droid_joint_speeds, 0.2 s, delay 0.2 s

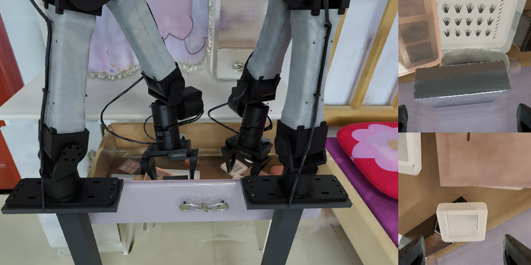R joints 17 99 26 -23 -10 58, 147 -155 -81, -17 13 -98, -66 -75 1, 66. L joints -50 106 41 -30 16 -46, 111 23 -65, -27 -11 -96, -4 -99 13, 89. Camera -411 -3 413, 84 -5 -55, -5 -100 3

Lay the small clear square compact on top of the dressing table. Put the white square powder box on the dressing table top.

[0.01, 0.11, -0.05, 0.16, 0.00, 0.02, 0.32, -0.02, 0.09, -0.05, 0.15, 0.00, -0.02, 0.10]
